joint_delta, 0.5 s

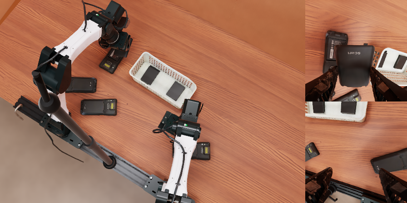R joints 18 72 55 -61 -14 15, 219 -138 150, 14 28 -95, 8 -96 -27, 81. L joints 0 109 87 -57 11 -14, 405 218 127, 21 -20 -96, 19 -95 24, 59. Camera -54 -205 1394, 24 15 -96, 52 -85 0

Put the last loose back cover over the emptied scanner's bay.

R546586567413620362501 L507636582465399621493
